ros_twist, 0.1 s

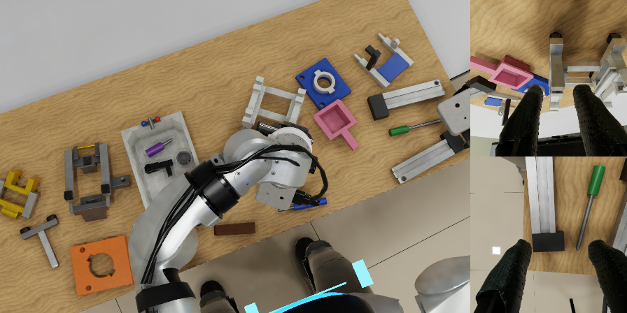R 210 -347 97, -4 27 -96, 100 5 -2, 50. L 294 -96 118, 39 -31 -87, 65 76 2, 25. Camera 85 78 951, 24 -10 -97, -38 -92 0

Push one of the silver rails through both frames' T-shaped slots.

right_twist: {linear: {x: -0.018, y: -0.015, z: -0.023}, angular: {x: 0.01, y: -0.05, z: 0.05}}
right_gripper: {position: 0.050}
left_twist: {linear: {x: 0.000, y: 0.000, z: 0.000}, angular: {x: 0.00, y: 0.00, z: 0.00}}
left_gripper: {position: 0.026}
